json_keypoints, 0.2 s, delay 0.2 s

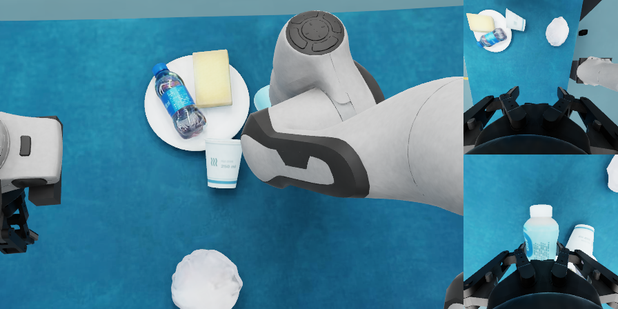R 463 -126 96, -1 0 -100, -27 96 0, 60. L 326 247 303, -3 0 -100, -100 2 3, 85. Camera 130 8 995, 32 -3 -95, -10 -99 0
{"right": {"points": [463.7, -125.6, 216.4, 474.0, -164.3, 96.5, 452.1, -87.5, 96.4]}, "left": {"points": [329.8, 246.9, 423.3, 273.8, 248.4, 304.9, 378.7, 245.9, 301.8]}}

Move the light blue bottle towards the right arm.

{"right": {"points": [464.7, -125.7, 219.2, 470.0, -145.1, 99.2, 459.0, -106.7, 99.2]}}
